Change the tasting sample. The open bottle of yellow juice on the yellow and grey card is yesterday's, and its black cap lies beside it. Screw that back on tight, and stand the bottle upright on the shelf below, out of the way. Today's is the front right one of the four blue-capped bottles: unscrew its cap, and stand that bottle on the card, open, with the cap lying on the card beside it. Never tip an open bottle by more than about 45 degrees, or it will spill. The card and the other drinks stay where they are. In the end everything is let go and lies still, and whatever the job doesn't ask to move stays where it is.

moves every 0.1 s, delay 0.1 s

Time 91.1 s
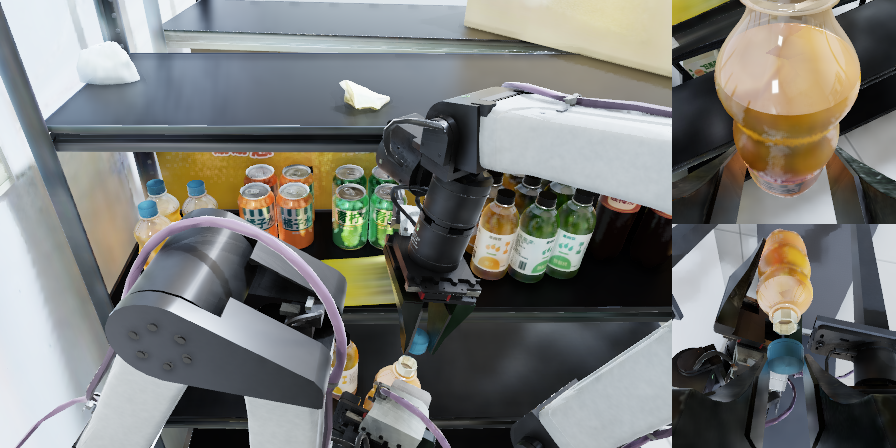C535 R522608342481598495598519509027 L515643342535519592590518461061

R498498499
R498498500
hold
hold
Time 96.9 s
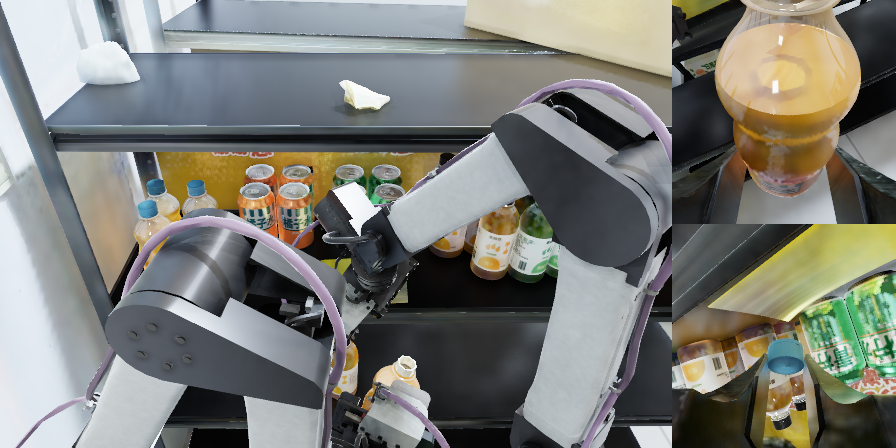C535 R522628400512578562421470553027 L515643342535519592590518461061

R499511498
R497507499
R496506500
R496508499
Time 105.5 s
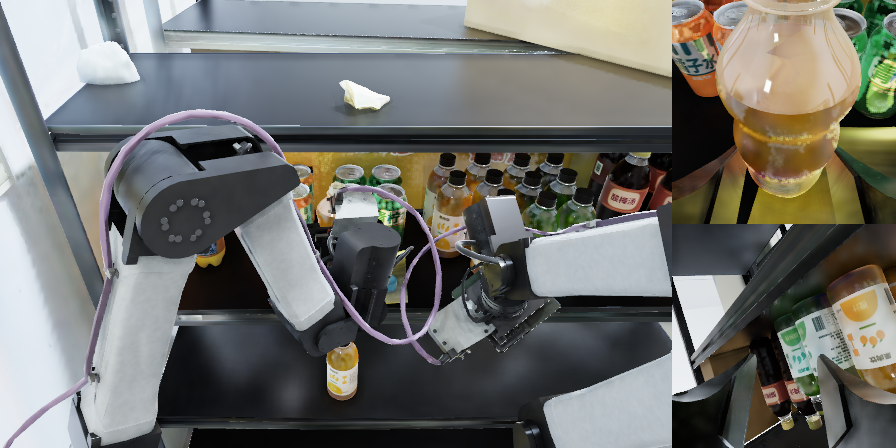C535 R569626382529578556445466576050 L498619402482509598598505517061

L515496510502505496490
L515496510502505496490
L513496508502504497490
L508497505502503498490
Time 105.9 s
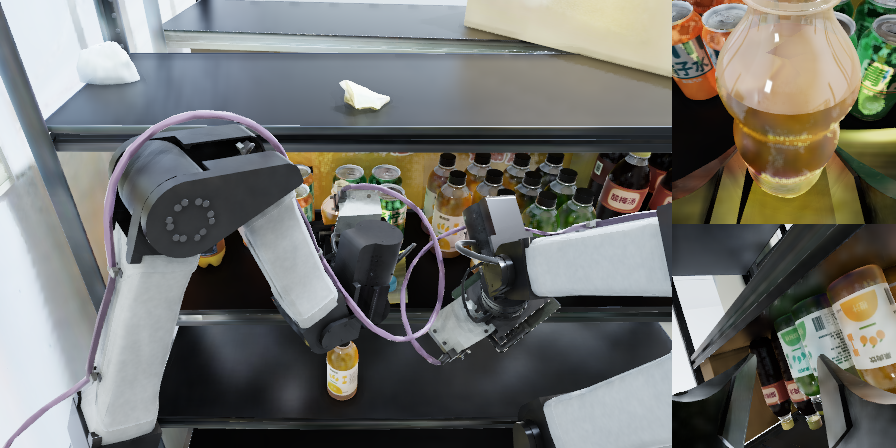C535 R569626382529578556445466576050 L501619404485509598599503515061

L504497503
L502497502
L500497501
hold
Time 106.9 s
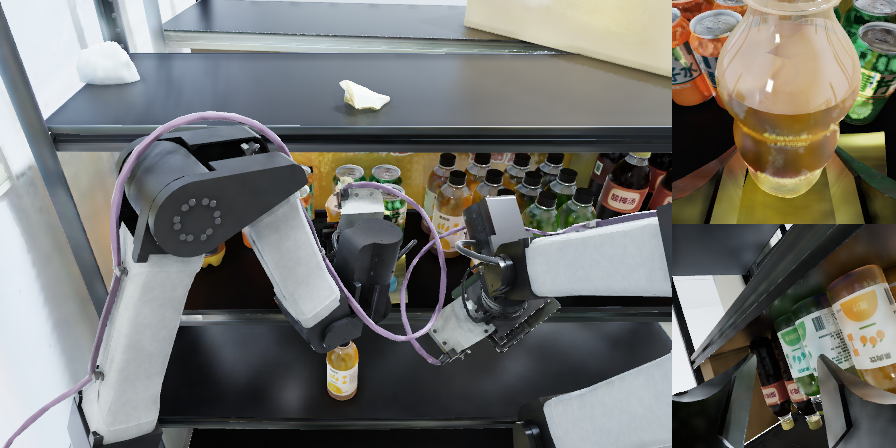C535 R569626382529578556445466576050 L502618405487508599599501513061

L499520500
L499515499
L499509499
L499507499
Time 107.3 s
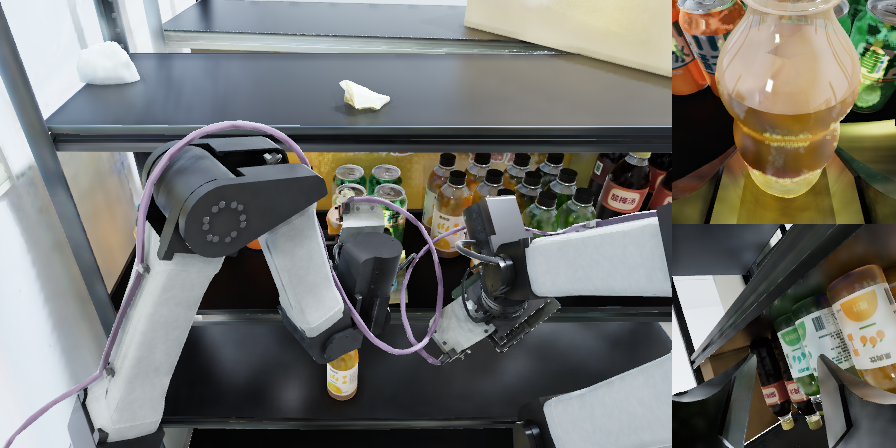C535 R569626382529578556445466576050 L502624405487508599599503513061

L499509499
L499511499
L499508499
L499507499
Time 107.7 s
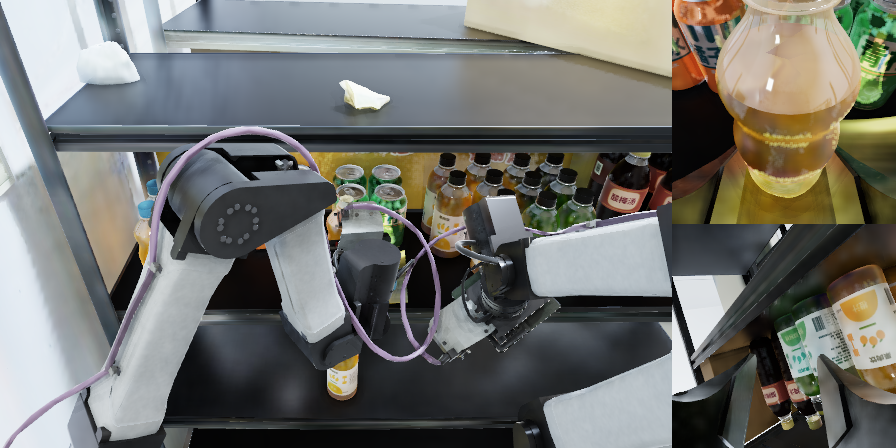C535 R569626382529578556445466576050 L503626405487508599599502513061

L499507499
L499507499
L499505499
L499503499
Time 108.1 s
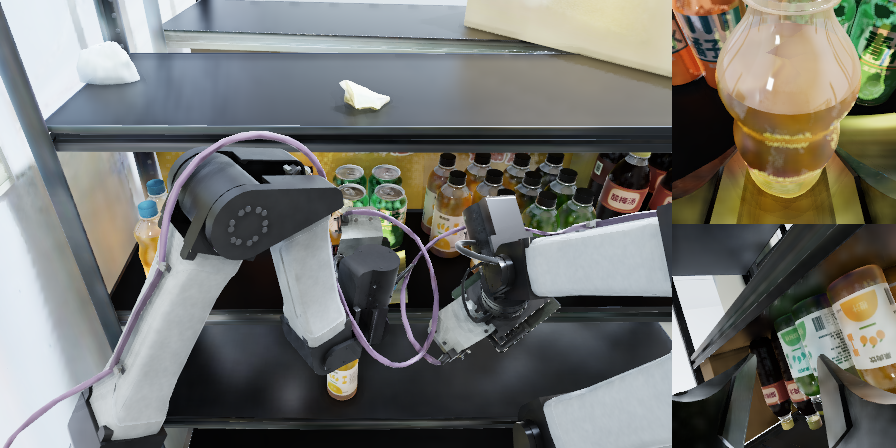C535 R569626382529578556445466576050 L503628405487507599599501513061

L499503499
L499503499
L499503499
L498503499
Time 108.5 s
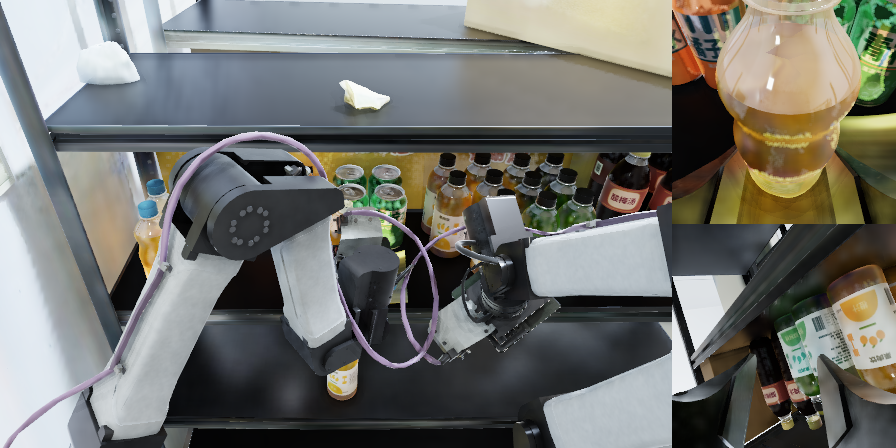C535 R569626382529578556445466576050 L503628405487507599599501513061

L498502499
L499502499
L498503499
L499502499
L498502499
L499502499
L499502499
L499502499499500501525
L499502499499500501525
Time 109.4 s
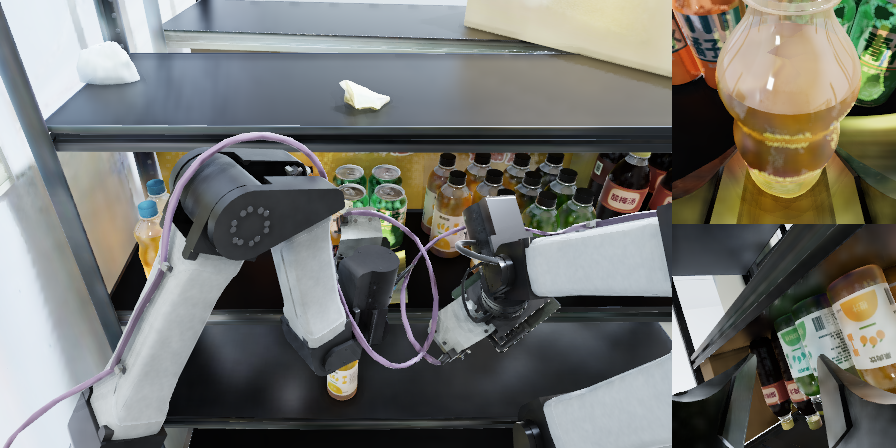C535 R569626382529578556445466576050 L503628405487507599599501513061

L499502499499500501523
L499503499
L499503499
L498503499
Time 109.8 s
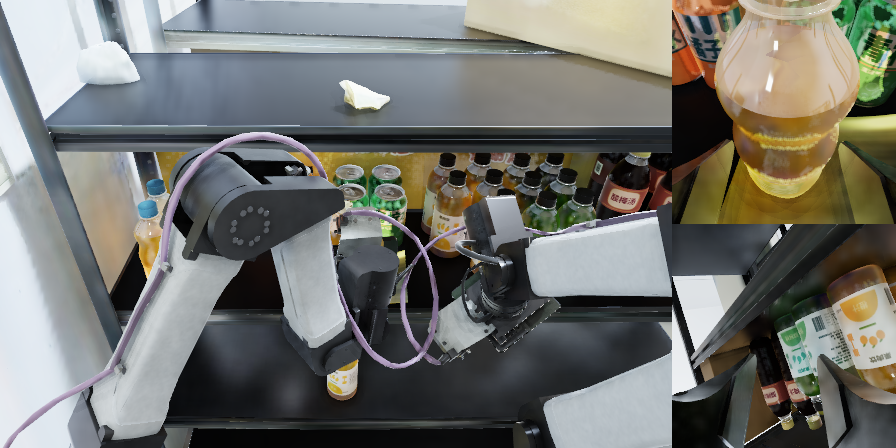C535 R569626382529578556445466576050 L503628405487507599599500513085

L499503499
L500500490498502501500
L501497481498504501500
L503494470497507501500
L505488465497509500500
L506487470498508498500
L504490474498506499500
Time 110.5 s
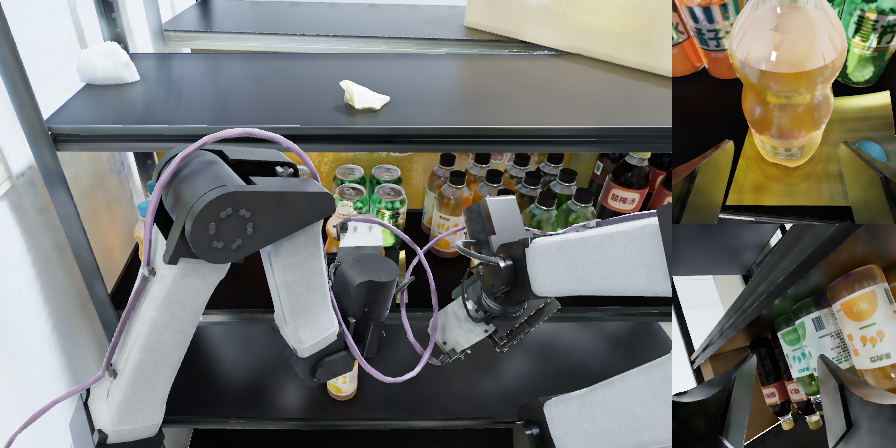C535 R569626382529578556445466576050 L503627398493509599600502507085

L502495478498505500500
L500497478497505501500
L499496481498504500500
L499496484498503500500
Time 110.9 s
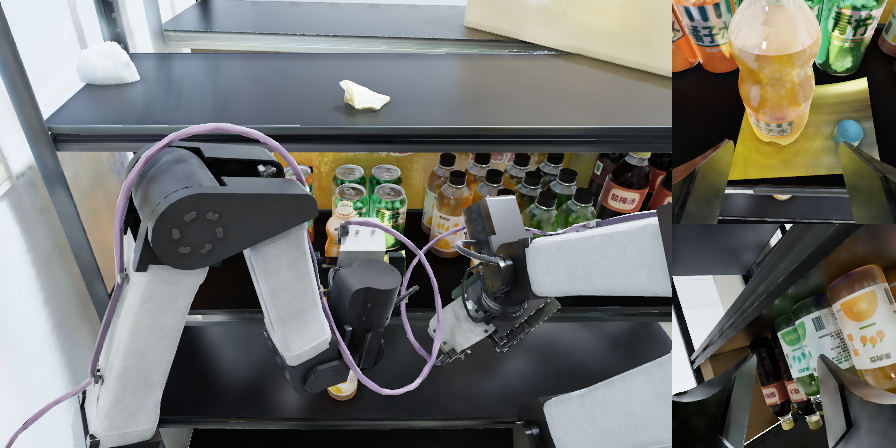C535 R569626382529578556445466576050 L505625392499510599600501501085

L499497486498503500500
L499498486498503501500
L498498486498503501500
L498497486499503501500
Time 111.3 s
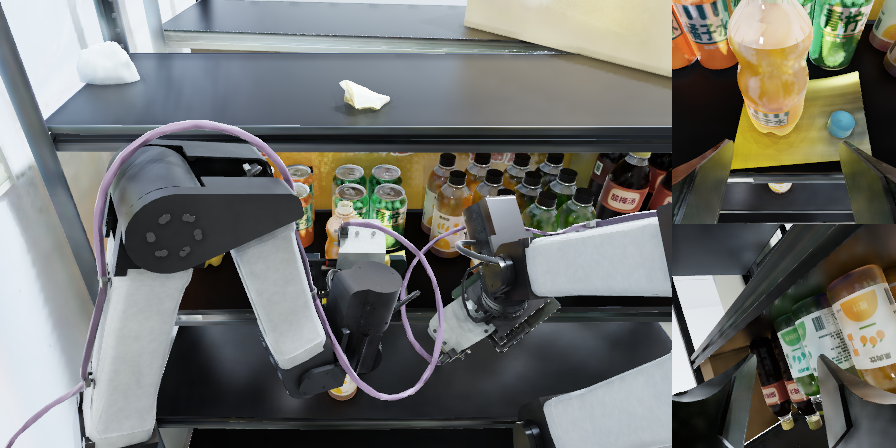C535 R569626382529578556445466576050 L506624389502511599600501498085

L498498488
L497499491
L497499494
L496499495
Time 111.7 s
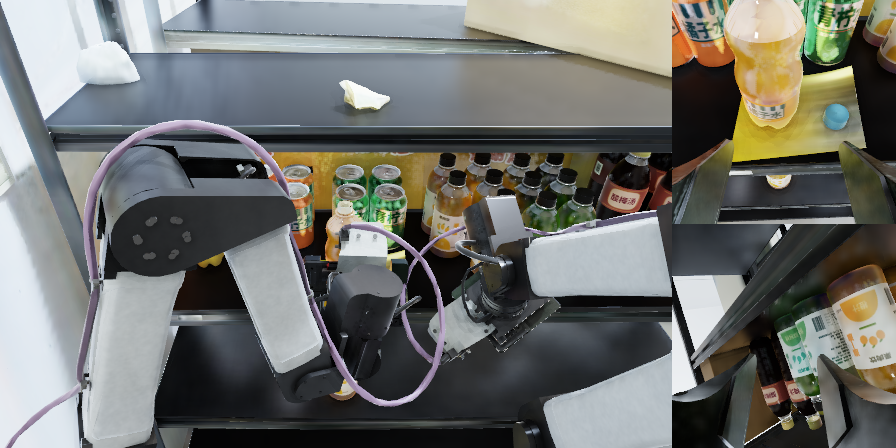C535 R569626382529578556445466576050 L506623387504512599600501496085

L496499495
L496499495
L497499496
L498499497
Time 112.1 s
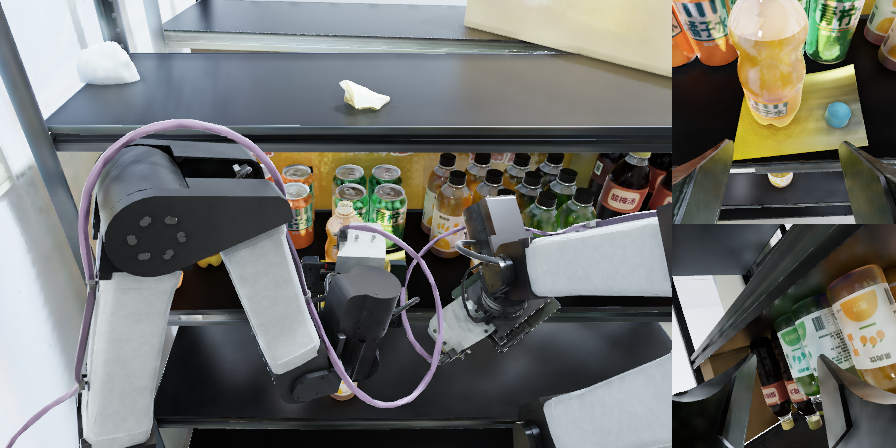C535 R569626382529578556445466576050 L505623386504512599600502496085

hold
hold
hold
hold
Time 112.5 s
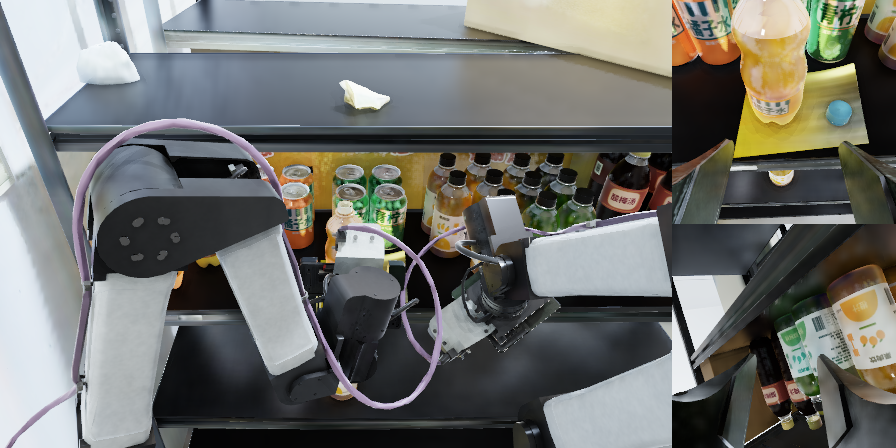C535 R569626382529578556445466576050 L505623385504512599600502496085

hold
hold
hold
hold
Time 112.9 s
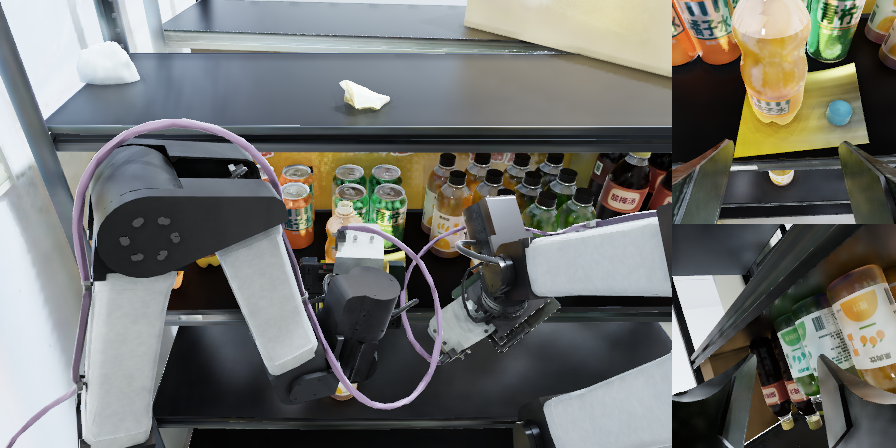C535 R569626382529578556445466576050 L505623385504512599600502496085

hold
hold
hold
hold
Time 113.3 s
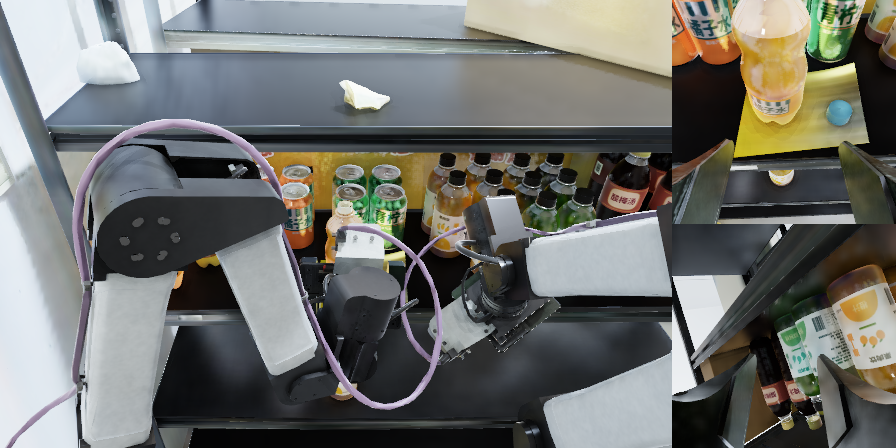C535 R569626382529578556445466576050 L505623385504512599600502496085

hold
hold
hold
hold
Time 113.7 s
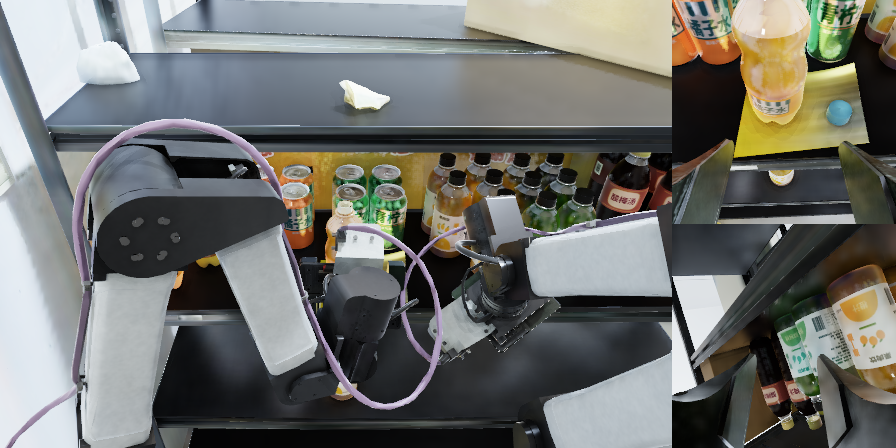C535 R569626382529578556445466576050 L505623385504512599600502496085

done
